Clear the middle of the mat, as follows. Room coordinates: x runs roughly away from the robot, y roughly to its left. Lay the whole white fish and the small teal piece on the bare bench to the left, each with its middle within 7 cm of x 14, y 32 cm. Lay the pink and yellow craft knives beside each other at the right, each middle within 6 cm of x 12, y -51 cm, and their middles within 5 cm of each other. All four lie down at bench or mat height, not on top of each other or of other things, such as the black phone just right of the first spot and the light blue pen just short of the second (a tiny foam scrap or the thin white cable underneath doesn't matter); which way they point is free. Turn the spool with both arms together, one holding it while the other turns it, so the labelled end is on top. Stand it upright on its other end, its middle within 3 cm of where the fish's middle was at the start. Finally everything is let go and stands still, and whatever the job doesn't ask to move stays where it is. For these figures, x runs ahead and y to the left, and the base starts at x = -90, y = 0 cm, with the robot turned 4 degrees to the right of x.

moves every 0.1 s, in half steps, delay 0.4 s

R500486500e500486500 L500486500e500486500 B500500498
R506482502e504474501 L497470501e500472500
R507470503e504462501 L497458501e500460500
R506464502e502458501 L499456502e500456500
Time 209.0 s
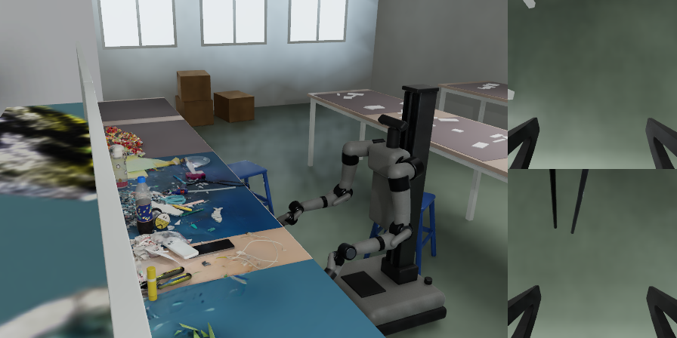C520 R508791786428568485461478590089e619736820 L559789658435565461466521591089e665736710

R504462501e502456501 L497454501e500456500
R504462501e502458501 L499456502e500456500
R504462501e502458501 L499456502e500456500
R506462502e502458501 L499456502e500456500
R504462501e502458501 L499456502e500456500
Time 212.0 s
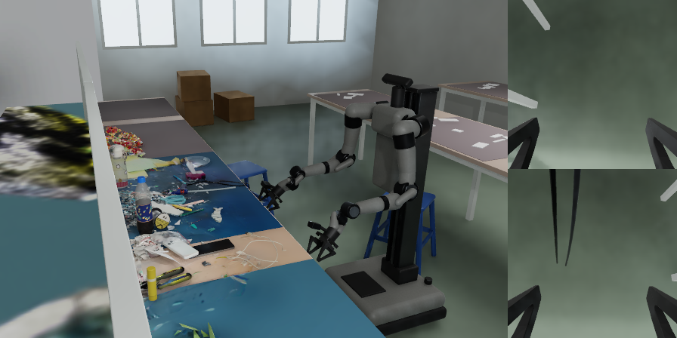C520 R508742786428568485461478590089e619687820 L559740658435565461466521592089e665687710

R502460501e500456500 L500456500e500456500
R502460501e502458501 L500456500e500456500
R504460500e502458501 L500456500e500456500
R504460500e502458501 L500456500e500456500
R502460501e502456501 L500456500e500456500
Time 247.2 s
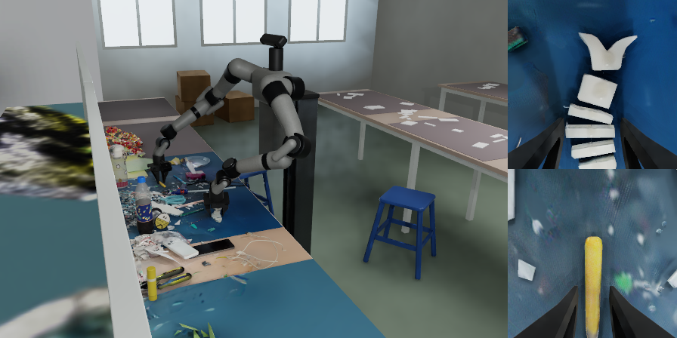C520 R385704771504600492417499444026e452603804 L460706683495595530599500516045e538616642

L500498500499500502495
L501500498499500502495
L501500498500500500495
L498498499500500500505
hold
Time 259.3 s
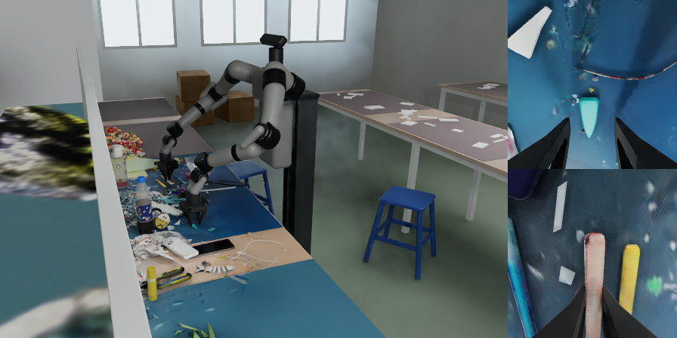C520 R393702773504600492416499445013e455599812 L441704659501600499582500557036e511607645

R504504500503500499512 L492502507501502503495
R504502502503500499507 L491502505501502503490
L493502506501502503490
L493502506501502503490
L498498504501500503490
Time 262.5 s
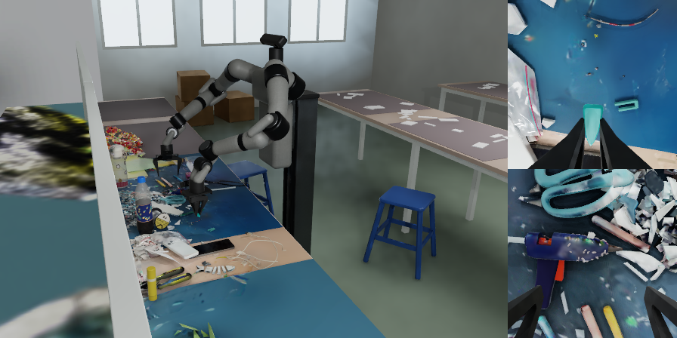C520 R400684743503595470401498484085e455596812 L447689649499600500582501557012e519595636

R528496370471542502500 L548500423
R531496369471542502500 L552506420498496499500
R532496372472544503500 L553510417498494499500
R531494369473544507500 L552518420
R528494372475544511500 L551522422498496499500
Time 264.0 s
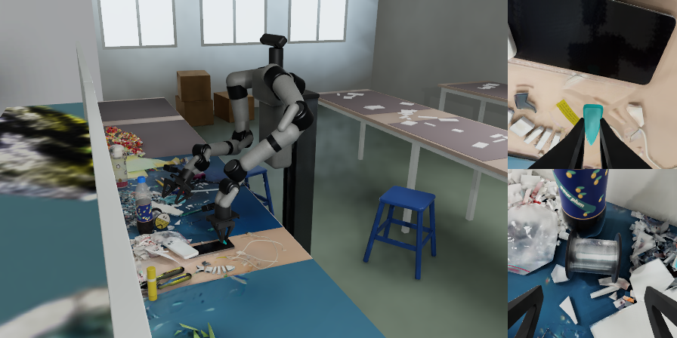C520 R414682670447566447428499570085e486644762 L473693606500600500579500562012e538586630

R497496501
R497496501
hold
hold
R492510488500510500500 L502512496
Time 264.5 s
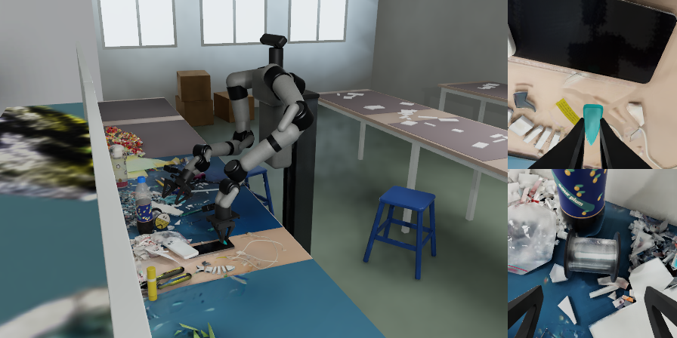C520 R414683670447566447429499570085e487644761 L473693605500600500579500562012e538586630

R487520476500518500500 L503524493
R480530467498516499500 L506536496
R477530468498510499500e516490437 L503540503
R473526477500506500500e510488445 L501534503
R490510473 L498520504
R494510480 L496512505
R488512483 L493508501
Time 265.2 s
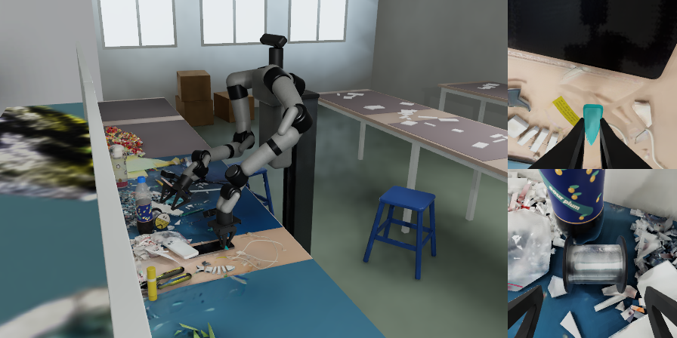C520 R411688666443567452435499576085e488643754 L475698603500600499579500562012e537589631

R484510486 L495508502
R484500486e510490469 L498508505
R486500487e515492467 L498508505
R498500486 L496506505
R503508488 L497506503
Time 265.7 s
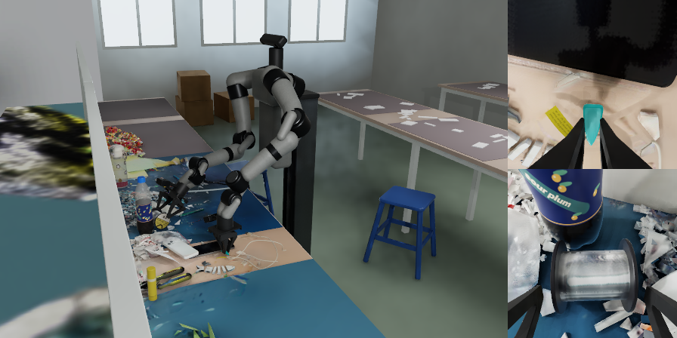C520 R408694663443568454437500578085e488641746 L475702602500600500579500562012e536592631

R500510491 L494508504
R493510490 L496512505
R494502493499500502495e505494485 L496508505499500502515
R494492493498500504495e508496488 L496504505499500502515
R498488490497500501490 L497500503499500502510
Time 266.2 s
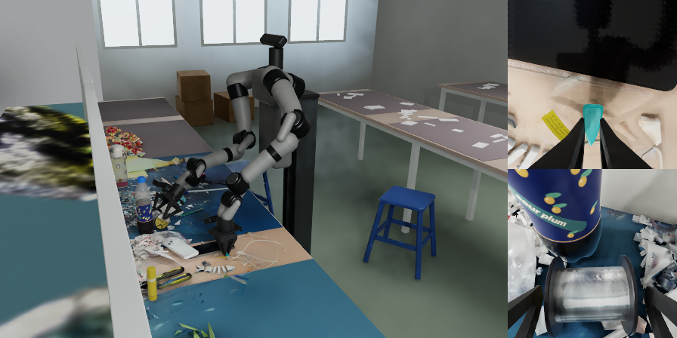C520 R405695661442567453437500578085e489640741 L475704602500600500579500562012e535594632

R503498497500500500490 L497500503
R503498499500500500490 L498500504
R503498499500500500490 L498500505
R501498498500500500490
R498496499499500502490
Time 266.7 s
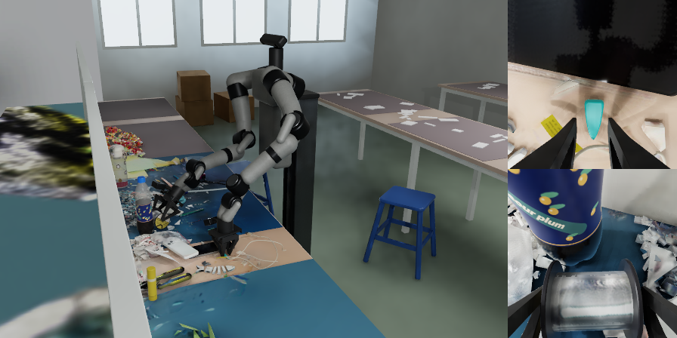C520 R403696660442567454437499578074e488639739 L475705602500600499579501562025e535595632

R498496499499500502495
R500498500500500500495
R500498500500500500495
R498498499500500500505
hold
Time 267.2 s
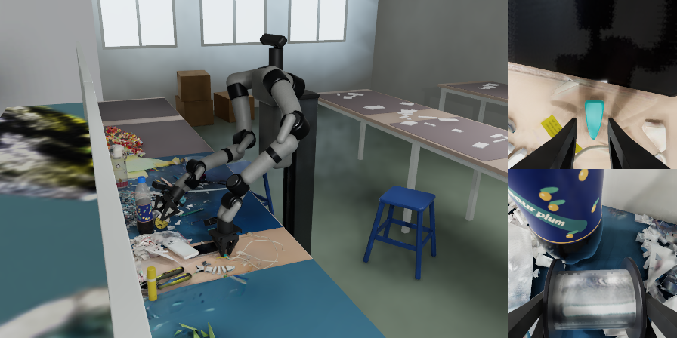C520 R404696660442567454437499578064e489639739 L475705602499600499579501562025e535595632

hold
R503490499500496500500 L500492500
R502484501500490500500 L500484500
R503474503499484502500 L501462498
R505476509500482500500 L508444493
R507472508500482500500 L502424501506496507540
R506466505500480500500 L499416522515494516540
R511464505503480499500 L502434545522490523540
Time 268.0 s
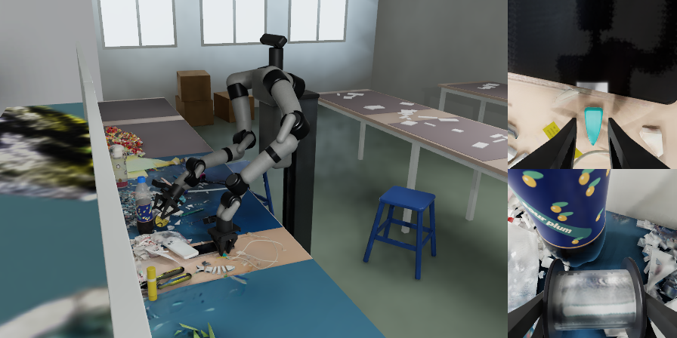C520 R404694660443566452435500576064e489639740 L474705604499600500579501561025e535595632

R514464508505482498500 L499450559528488530529
R524468509506486496500 L498458572533488533517
R531468514506488496500 L502464573533488533506
R539474516508490493500 L501462571532488532500
R541478516510494492500 L501460571532488532500
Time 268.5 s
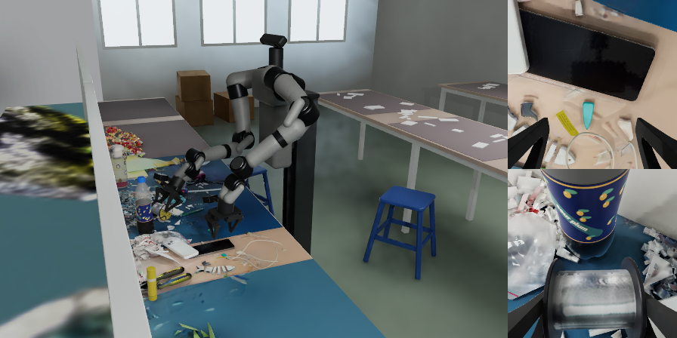C520 R407687662453568443423500563064e487642749 L471687612483598512575504566078e543581630

R542478515512494492500 L496458571533488535500
R543476513510494493500 L498460572533486535500
R539476516511494494500 L495462573532486532500
R538478517511494494500 L493462574533488533500
R539474516510494493500 L476470571532488537500
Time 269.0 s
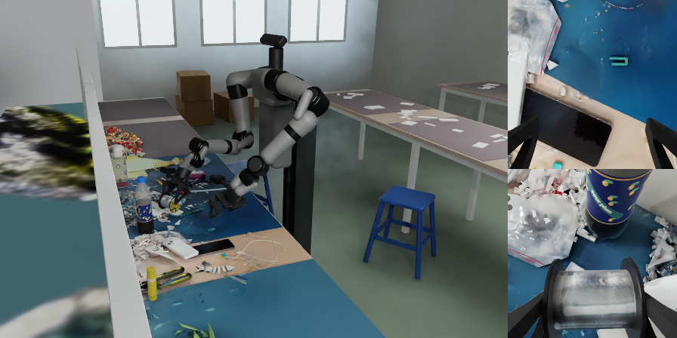C520 R415681665461574445418499557064e487643754 L468678631455582534567506574088e550574630

R538474517510496493500 L464480569530488536500
R534478513509496495500 L452496562528490530500
R526482510509496495500 L446506546521490527500
R516488509507498499500 L456508524513492519500
R509488504504498500500 L468506521509496515500
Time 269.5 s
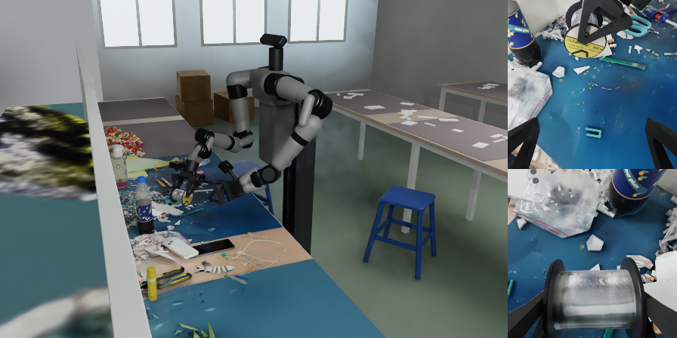C520 R426676669469581451415500553064e487643756 L465668649428551547557504582088e553576631

R503492503 L486504507503498508500
R499494502 L496500498
R500494500 L501496494
R500494500 L501496494
R500496500 L501498494
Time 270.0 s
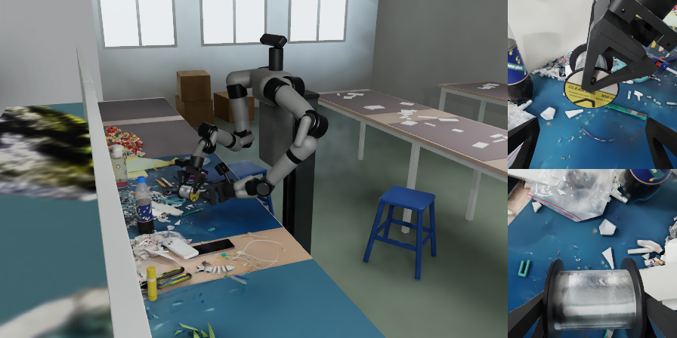C520 R433673671474586455414500551064e486642756 L453669662417526549550500586088e550594633

R500496500 L501498494
R499496502 L501498494
hold
hold
hold
hold
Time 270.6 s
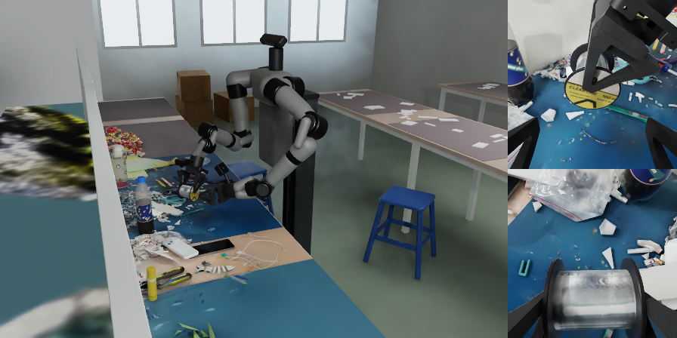C520 R433673671474586455414500550064e486642756 L453669662416525548550500587088e550595633

L485502509
L472508518
L459512527
L459512527499500497500
L464510521
L478504510
L483504508
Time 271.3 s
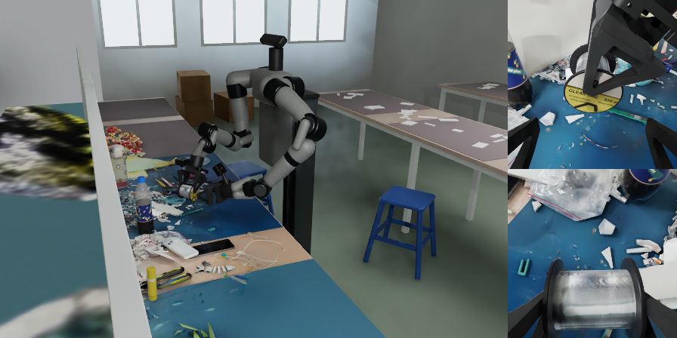C520 R433673671474586455414500550064e486642756 L450671664416525549550501586088e549597634

L482508510
L480504511
L484500506
L488502503
L487506505
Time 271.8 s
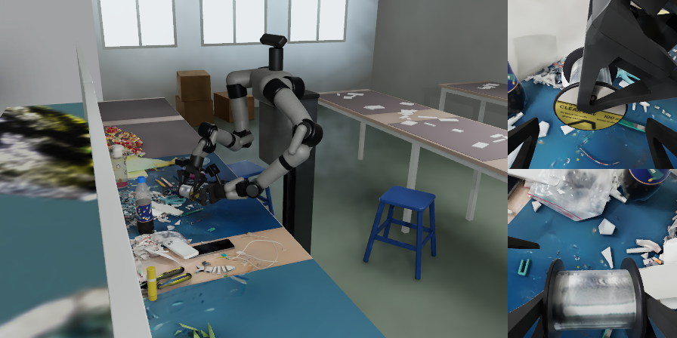C520 R433673671474586455414500550064e486642756 L444673668417526549551501586088e547602635

L485504509
L483504508
L487502505
L492500503500500500495
L497500501500500500495
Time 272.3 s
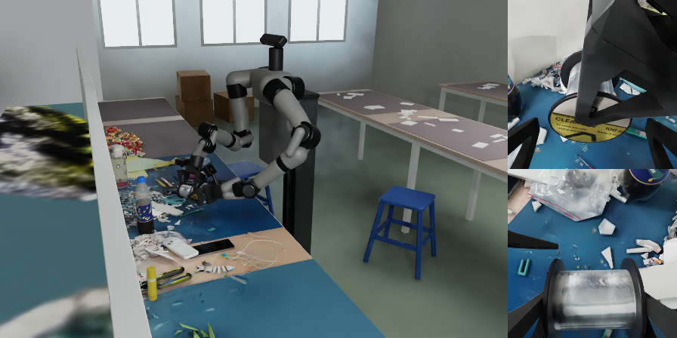C520 R433673671474586455414500550064e486642756 L441674669417526549551501586088e545605636

L497500501500500500492
L499500502501500498492
L499500502501500498492
L499500502501500498492
L499498502500500500492
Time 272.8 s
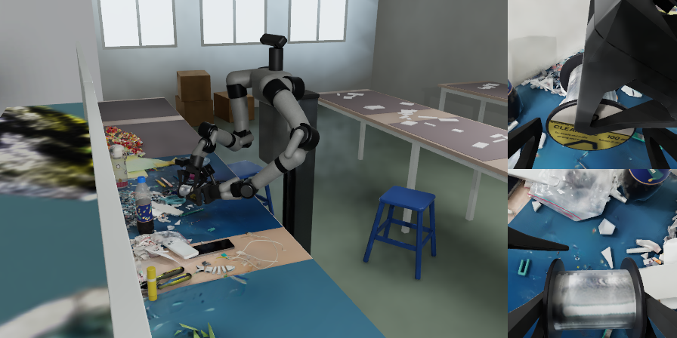C520 R433672671474586455414500550064e486642756 L439674670416526549550501586083e544606637

L497496501500500500492
L499496502500500500492
L499498502500500500492
L500500500500500500495
L500500500500500500495
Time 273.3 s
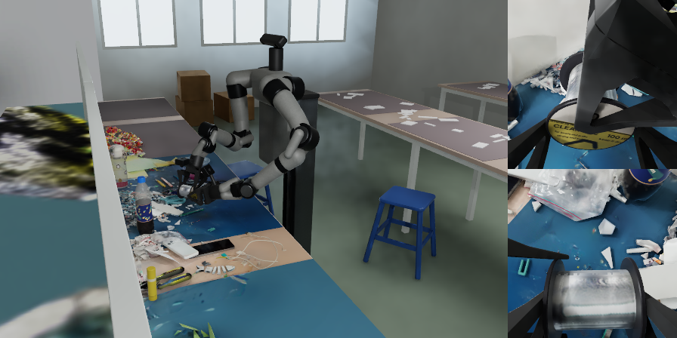C520 R433672671474586455414500550064e486642756 L439674670417526549550501586067e544606637

L499498502500500500506
hold
hold
hold
R499500497494500493500
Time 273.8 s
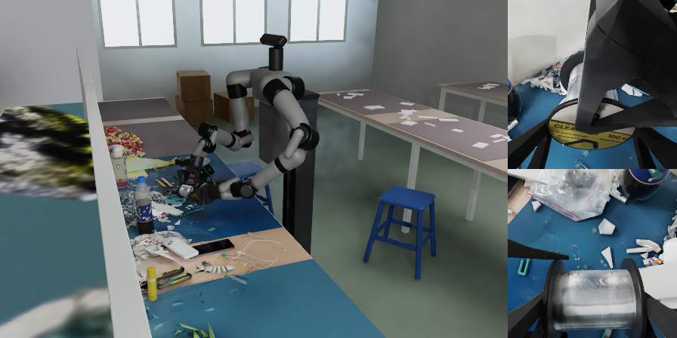C520 R433672671474586456414500550064e486642756 L439674670417526549550501586066e544606637

R499502497490500484500
R502506496482500472500
R502508496478500466500
R503510497474498460500
R503512497474498455500
R507514494473498453500
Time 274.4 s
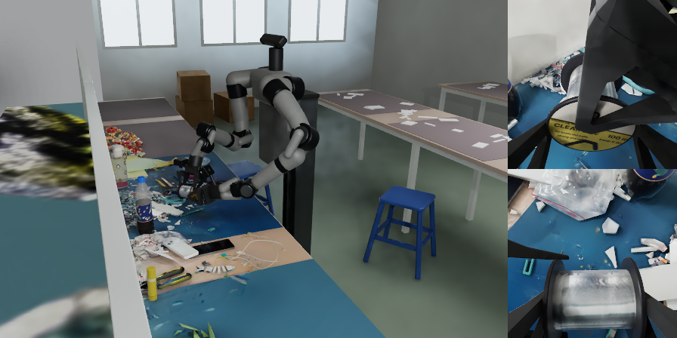C520 R433673671480585452414508550064e485642757 L439675670417527548550501586066e544606637

R508516493473498453500
R510516492472500454500
R510514493472500454500
R512514492473498453500e472490509
R512512492473498453500e465486508
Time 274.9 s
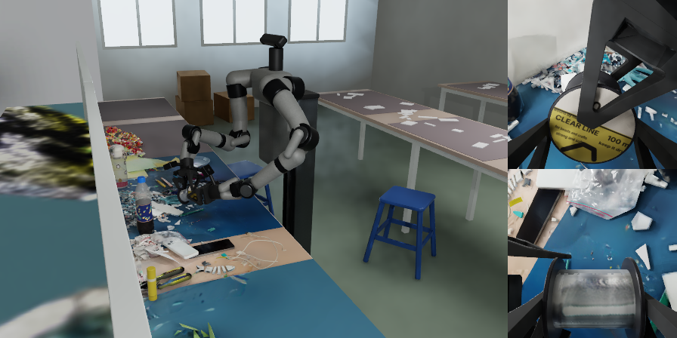C520 R433676671511574434425550543063e482642758 L439675670416527548550501587066e544606637

R511510494473500453500
R513510495473500453500
R514510493475500453500
R513510495475500453500
R511508494477500459500e454468494
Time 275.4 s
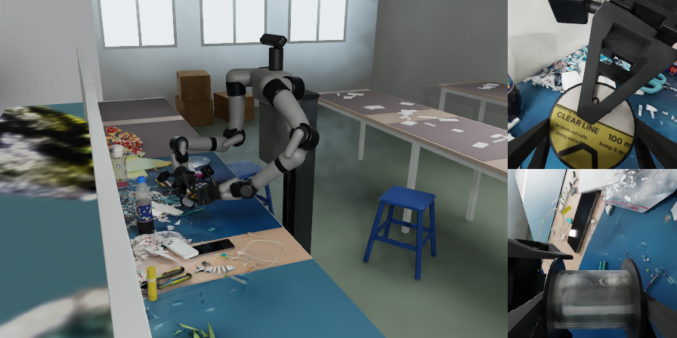C520 R435679670534549420449581529063e477640759 L439675669416527548550501587066e544606637

R511504496481500465500e454464490 L499496502
R508502497487498476500 L499496502
R508500497490498482500 L499496502
R504498495493500490500 L497496501
R503498497 L497496501
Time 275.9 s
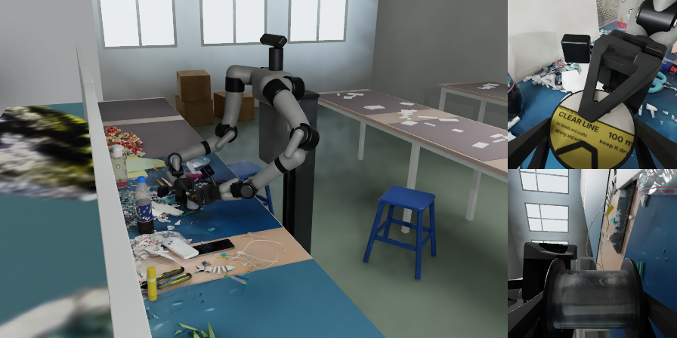C520 R438682668547510412489599506063e467635758 L439675669416527548550501587066e544606637

R503498497 L497496501
R503498497 L497496501
R503498497 L498496499
R503498497 L499496502
R503498497
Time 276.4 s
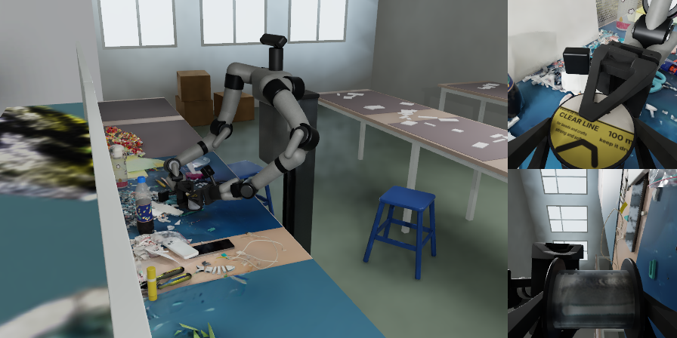C520 R438682668548501412499600500063e462631756 L439675669416527548550501587066e544606637

R503498497
R502498496
R502496496
R503498499
hold
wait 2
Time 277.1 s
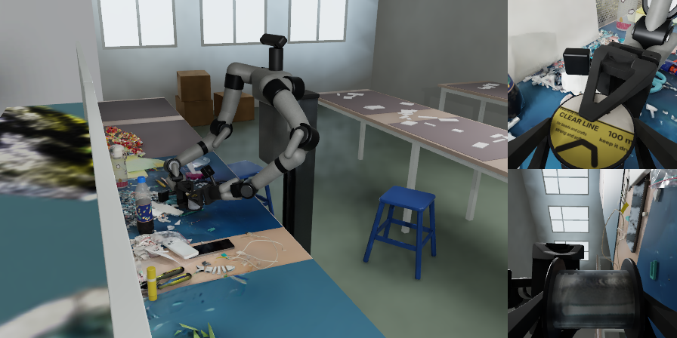C520 R438682668547500412499600499063e462631756 L439675669416527548550501587066e544606637

hold
R501498498500500500525
R501498498500500500525
R497498501502500501515 L502504496
R494502508 L505510489
R497504507 L505508489
R498504505 L505506494
R500502504 L502506495
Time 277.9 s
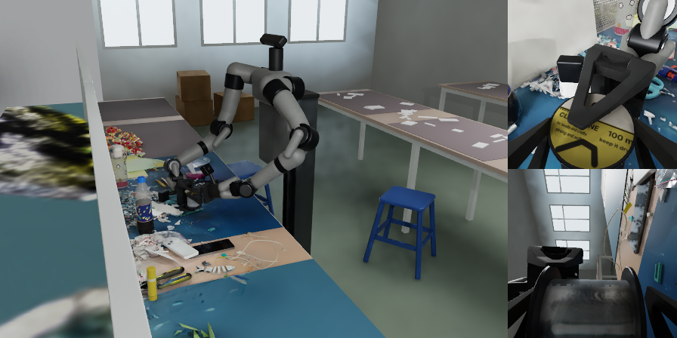C520 R439681667548499412500600498086e462631756 L438673671416525548550501586066e544607637

R491500520 L502504495
R482500536 L502502496
R469500558
R460496568
R452484577 L526506516500508500500
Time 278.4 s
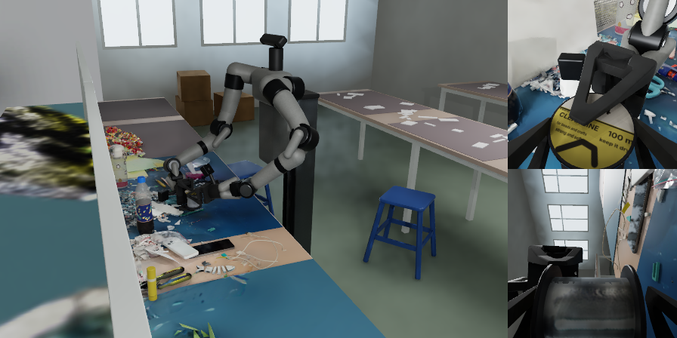C520 R438681668548500412499600500087e462630757 L438674670416525548550501587066e544607637

R452478581 L549512533500514500500
R460470574 L579522554500524500500
R464460558e474470547 L599528572503530499500
R474464537e476470533 L585532565503526499500
R477478527 L567538551503520499500
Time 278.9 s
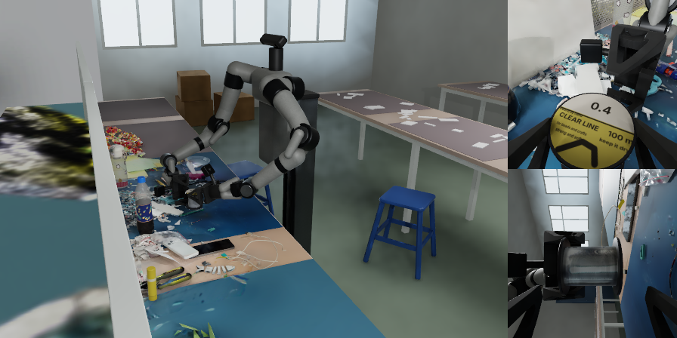C520 R431681683548500412500600500087e458628765 L441675671418526550553502585066e545606637

R487488514 L533542528502510501500
R494492504 L509544513
R497492497 L493524510
R497492497e487484499 L494510508
R497494497e487482500 L495504506
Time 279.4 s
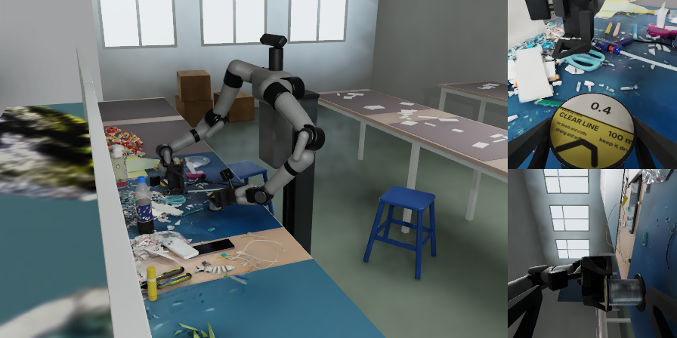C520 R425675695548500412500600500087e454624774 L460684684430527566569501573066e549608638

R493498501 L496502505
R497500503 L498500508
L498496505
L496494505
L496494505
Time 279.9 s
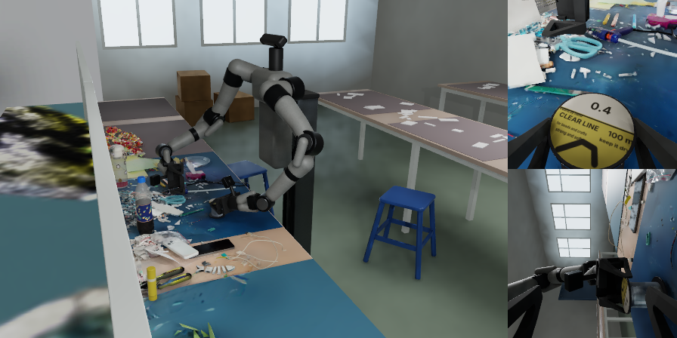C520 R425674694548499413500600499087e453622775 L461691684430527566569500572066e549613641

L498494505
L498494504
L499496502
hold
hold
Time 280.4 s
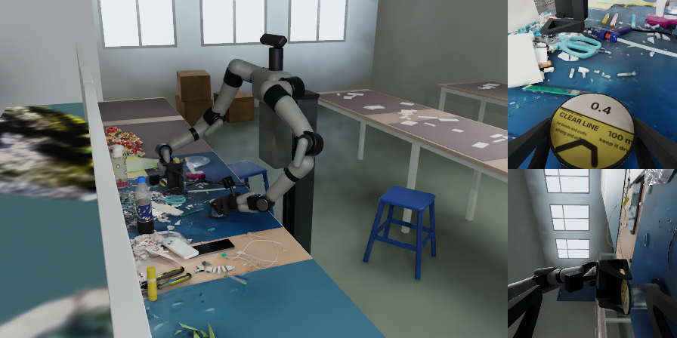C520 R424674695548500412499600499087e453622775 L461691685430527567569500572066e549614641

hold
hold
L500500500500500500524
L500500500500500500524
L500498500500500500515
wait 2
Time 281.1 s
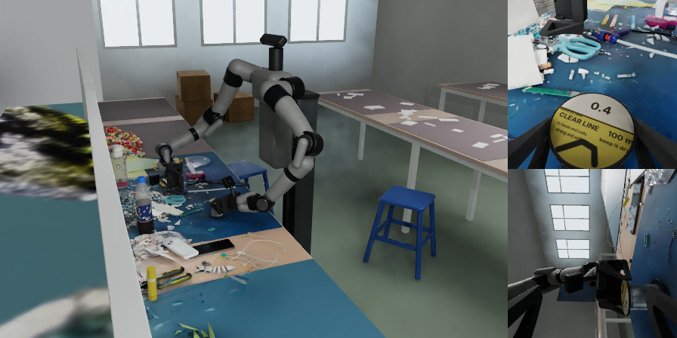C520 R424674695548500412499600499087e453622775 L460690685430526567569501572070e549614641

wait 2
L507490494
L511480490
L522464477
L531456470
L541444453
L548438443
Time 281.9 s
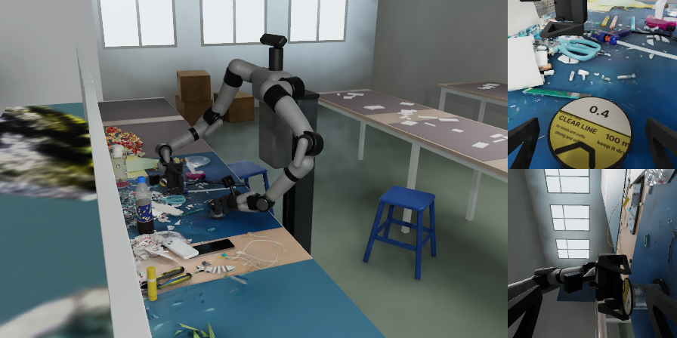C520 R424674695548500412499600499087e453622775 L461690685430526567569501572088e549612641

L546446448
L537456458
L525468474
L517476482
L508486493
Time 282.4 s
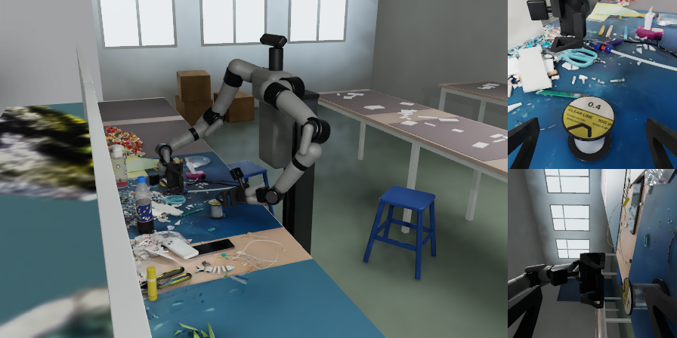C520 R424674695548500412499600499087e453622775 L470678676431526567570501572088e553599635

L503492497
L500494500
L500494500
L500496500
L500496500
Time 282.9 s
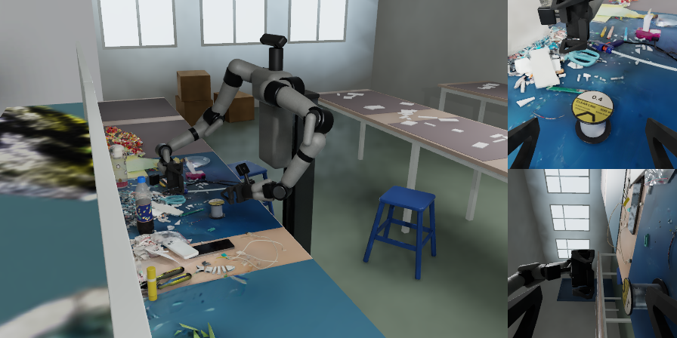C520 R424674695548500412499600499087e453622775 L475672671430526567569501572088e555590633

L500496500
L500496500
hold
hold
hold
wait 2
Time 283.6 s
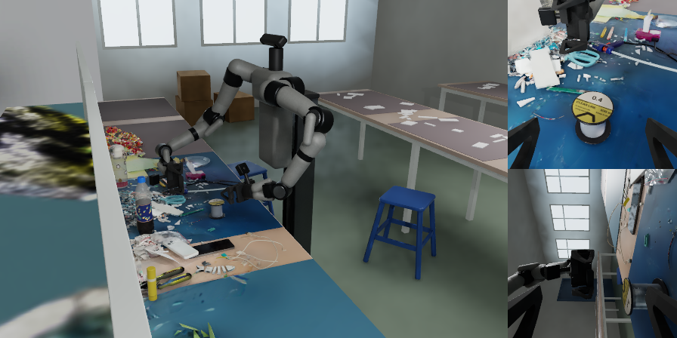C520 R424674695548500412499600499087e453622775 L475672671430526567569501572088e555590633

hold
hold
hold
hold
hold
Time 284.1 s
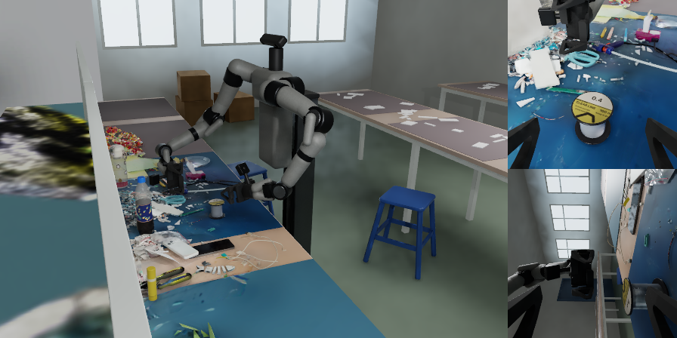C520 R424674695548500412499600499087e453622775 L475672671430526567569501572088e555590633

hold
hold
hold
hold
hold
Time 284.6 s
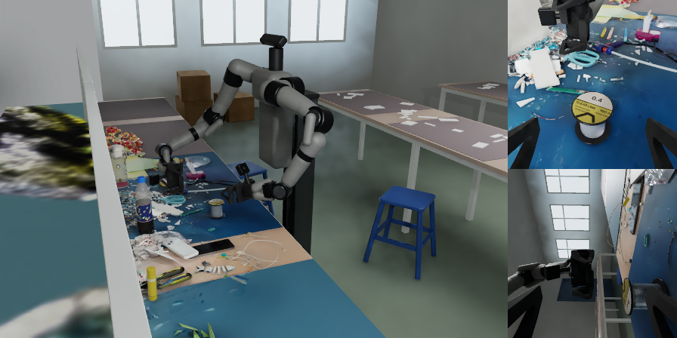C520 R424674695548500412499600499087e453622775 L475672671430526567569501572088e555590633

done
